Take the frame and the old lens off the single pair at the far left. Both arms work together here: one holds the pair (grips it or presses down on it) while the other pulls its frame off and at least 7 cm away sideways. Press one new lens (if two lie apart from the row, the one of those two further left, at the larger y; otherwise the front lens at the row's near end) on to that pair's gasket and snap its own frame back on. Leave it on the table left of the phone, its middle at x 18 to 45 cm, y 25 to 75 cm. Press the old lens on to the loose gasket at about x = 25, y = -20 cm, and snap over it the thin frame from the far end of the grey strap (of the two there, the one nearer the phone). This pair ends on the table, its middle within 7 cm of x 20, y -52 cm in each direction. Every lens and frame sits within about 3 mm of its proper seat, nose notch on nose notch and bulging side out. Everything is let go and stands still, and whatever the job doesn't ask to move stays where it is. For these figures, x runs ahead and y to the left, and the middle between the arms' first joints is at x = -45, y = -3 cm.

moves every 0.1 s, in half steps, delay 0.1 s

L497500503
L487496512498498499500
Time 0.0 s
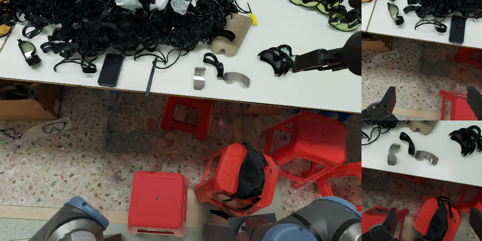C565 R578598324495589545600501509087 L398596309497587548600499508088

L473494526495496496500
L458492542492494493500
L445494558490492492500
L433498573488490491500
L422506590487488490500
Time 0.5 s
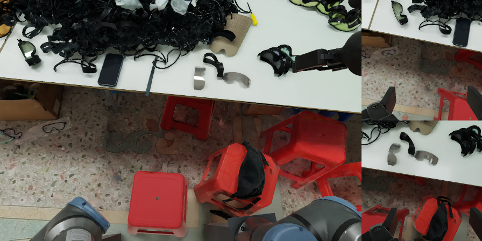C565 R578598324495589545600501509087 L390595317499590544599495513088

L413520603485486490500
L409536619484486492500
L409552630482484491500
L408572643482484491500
L412592648479484492500
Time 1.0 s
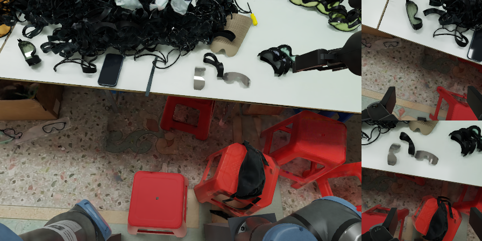C565 R578598324495589545600501509087 L370602343501595532596490525088

L419614653481484495500
L432632654480484497500
L443648647480484497500
L454660641480484497500
L467668631481486499500
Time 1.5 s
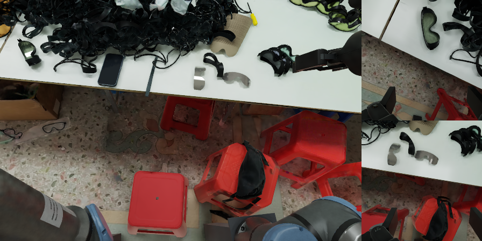C565 R578598324495589545600501509087 L354630377502599516592491539088

L478672618483486500500
L489666601485488501500
L495656586487488501500
L501638569489492502500
L505616553490494503500
